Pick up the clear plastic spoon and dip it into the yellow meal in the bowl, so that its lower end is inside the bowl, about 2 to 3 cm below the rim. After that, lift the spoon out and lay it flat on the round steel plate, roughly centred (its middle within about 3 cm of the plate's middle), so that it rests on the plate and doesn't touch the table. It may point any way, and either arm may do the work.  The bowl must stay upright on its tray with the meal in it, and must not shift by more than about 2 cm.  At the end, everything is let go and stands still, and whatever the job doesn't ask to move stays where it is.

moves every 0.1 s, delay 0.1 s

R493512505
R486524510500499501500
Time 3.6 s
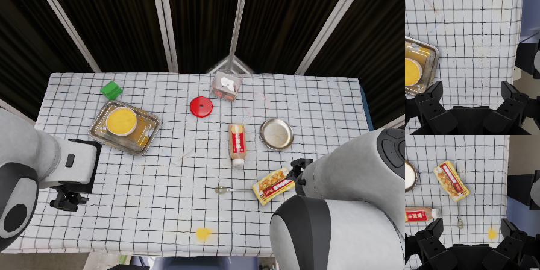C568 R555641266499600499495498400085e551556149 L433640275502600502495502400085e426556156

R483529512
R478539514500499501484
R475544514500500502484
R473547515500500502487
R479538511
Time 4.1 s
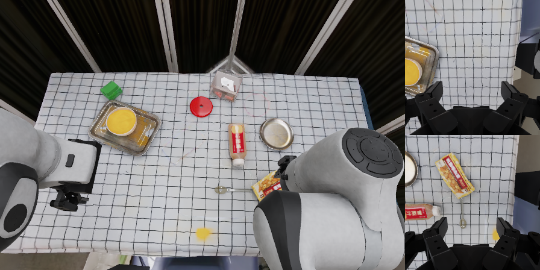C568 R550651270499600499497499400071e551553156 L433640275502600502495502400085e426556156

R480539511499500502488
R480541511500501502488
R478545512500501502491
R482538508
R482541508500500501487
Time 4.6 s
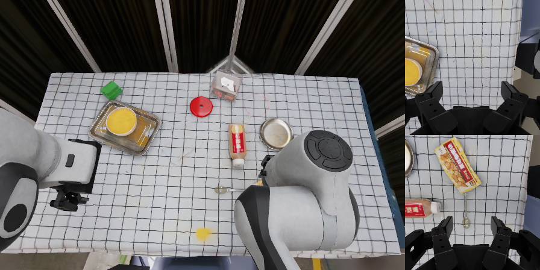C568 R544664275498600499498499400057e551549168 L433640275502600502495502400085e426556156

R483543509500500502487
R482548509501500502487
R485540506
R486543504500501502490
R487542504500501502490
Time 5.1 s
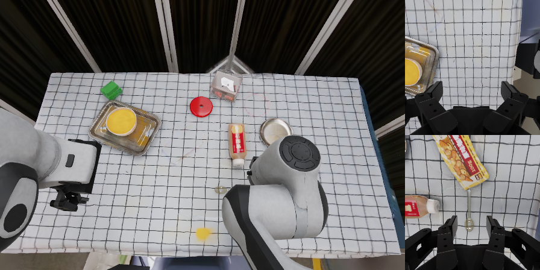C568 R539677279497600500500500400042e551547183 L433640275502600502495502400085e426556156

R488542503500501502493
R489539502
R491531501
R493526501
R494521501
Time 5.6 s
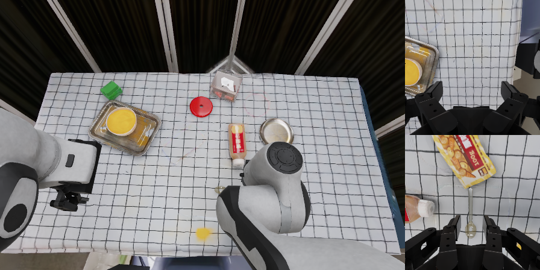C568 R537690280496600499500499400034e550548196 L433640275502600502495502400085e426556156

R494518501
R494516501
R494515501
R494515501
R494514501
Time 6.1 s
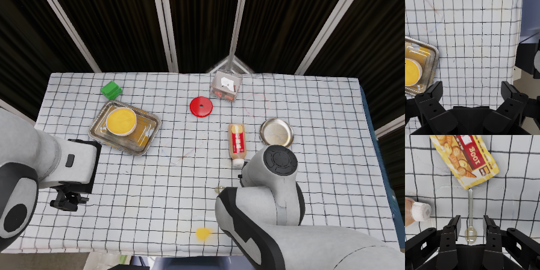C568 R537695280496600499500499400034e550549201 L433640275502600502495502400085e426556156

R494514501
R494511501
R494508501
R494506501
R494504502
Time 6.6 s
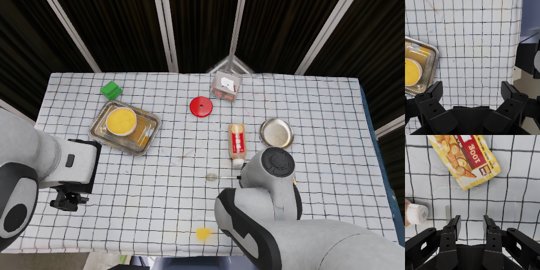C568 R537698280496600499500499400034e549550205 L433640275502600502495502400085e426556156

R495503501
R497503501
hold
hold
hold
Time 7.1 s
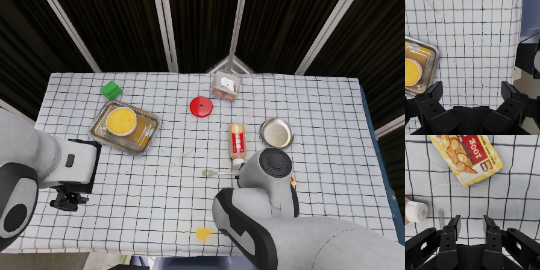C568 R535699280495600500499500400034e549550206 L433640275502600502495502400085e426556156

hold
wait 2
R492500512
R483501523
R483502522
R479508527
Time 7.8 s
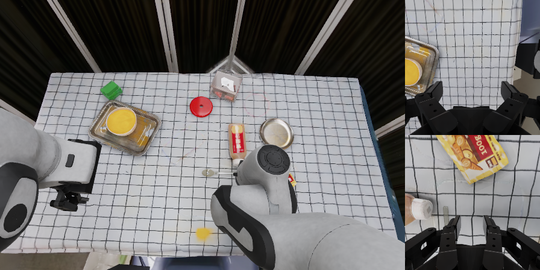C568 R533698284495600501498501400034e549551208 L433640275502600502495502400085e426556156

R480512528498498499500
R483512526
R486517522498498499492
R490520516498499499492
R494521512498499498494
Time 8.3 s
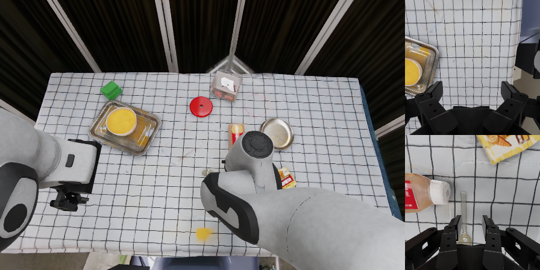C568 R526702293494600501499501400029e547554217 L433640275502600502495502400085e426556156

R496519510
R497516510
R499511508
R501510506
R503509505
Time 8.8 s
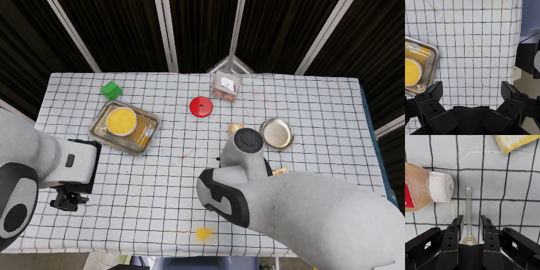C568 R523707295494600499499499400026e546558225 L433640275502600502495502400085e426556156

R504509503
R505510503
R505510503
R505507503
R505504503
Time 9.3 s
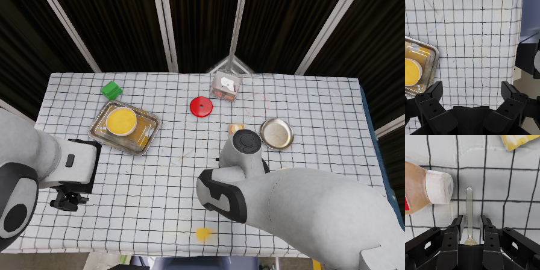C568 R522711296494600499499499400026e545559227 L433640275502600502495502400085e426556156

R505502503
R505501502
R505501502
R505501502
R504501502
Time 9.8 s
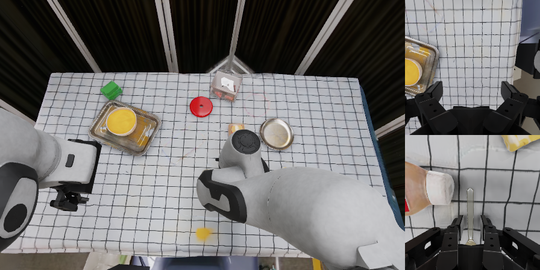C568 R523711296495600499500499400026e545560228 L433640275502600502495502400085e426556156

R502501501
hold
hold
hold
R501501499500500500474
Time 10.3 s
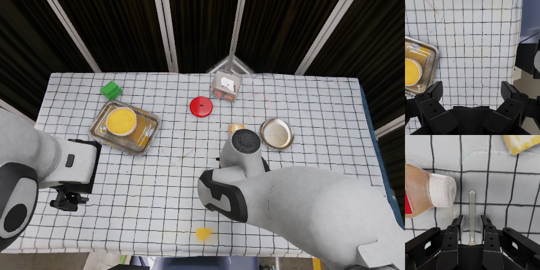C568 R524711297495600500500500400026e545560228 L433640275502600502495502400085e426556156

R501501499500500500474
R500501498500500500477
R500501497499500500487
R500502497499500500493
R500502497499500500492
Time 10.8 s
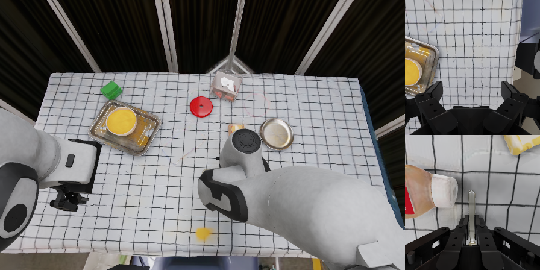C568 R524711297495600500500500400008e545560228 L433640275502600502495502400085e426556156

R500502497499500500492
R500502497
R500502497
R500502497
R500502497
R500495497
R500488497
R500472497
R500457497
R500457498
R499463499
R499473497
R499482495
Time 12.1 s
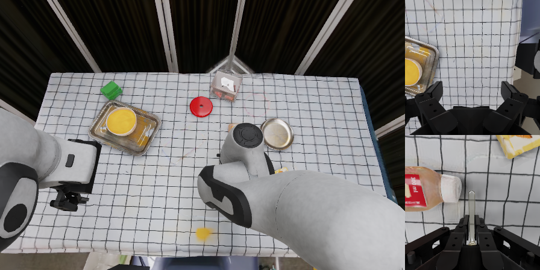C568 R524704298496600500500500400008e546557223 L433640275502600502495502400085e426556156

R499487494
R499488494
R499488495
R499489495
R500493496
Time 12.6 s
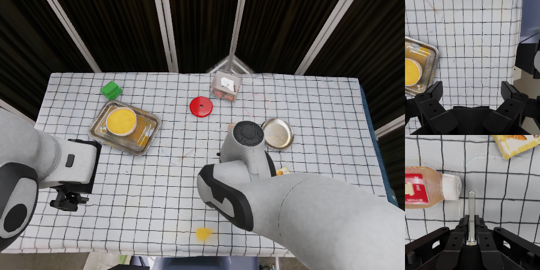C568 R524701297496600499500499400008e546556221 L433640275502600502495502400085e426556156

R501497497
hold
R501502500
R500503502
R499502503
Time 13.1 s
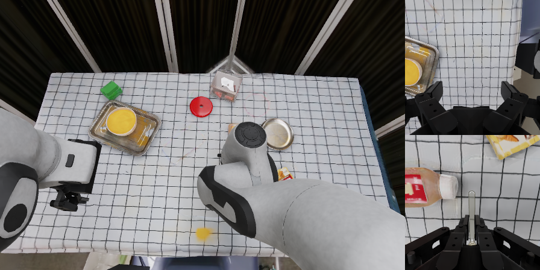C568 R524700296496600499499499400008e546554218 L433640275502600502495502400085e426556156

R499502503
R499502503
R499502503
R499502503
R499502503
R491493511503495498492
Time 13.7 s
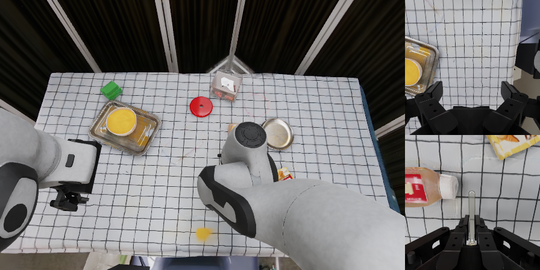C568 R524700296496600499500499400008e546554218 L433640275502600502495502400085e426556156

R484484520505490496492
R475479528507485494492
R469477532507483492492
R471480528506486492492
R470482528506487491492
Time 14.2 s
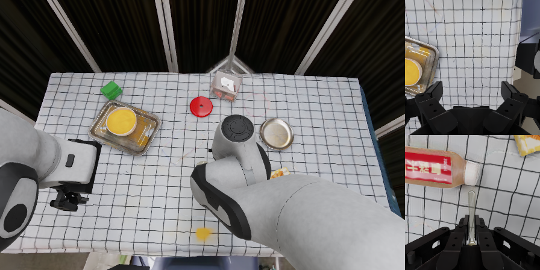C568 R517694303499600506515506401008e545555218 L433640275502600502495502400085e426556156

R470485530506487491492
R473489528505488491492
R471490530506487491492
R469490532506487491492
R471491531506488491492
